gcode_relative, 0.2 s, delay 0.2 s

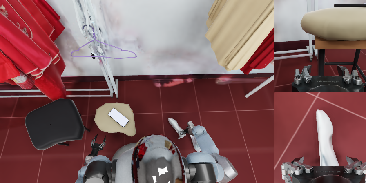R 283 -383 121, 20 18 -96, 48 -88 -6, 103. L 232 334 322, 90 -23 -37, -25 -97 0, 65. Camera 52 47 1631, 39 -1 -92, -3 -100 0

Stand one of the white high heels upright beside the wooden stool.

T1 G91 G1 X14.0 Y9.2 Z-16.9 A-0.1 B0.1 C0.5 S103.6
T2 G91 G1 X0.0 Y0.0 Z0.0 A0.0 B0.0 C0.0 S66.1
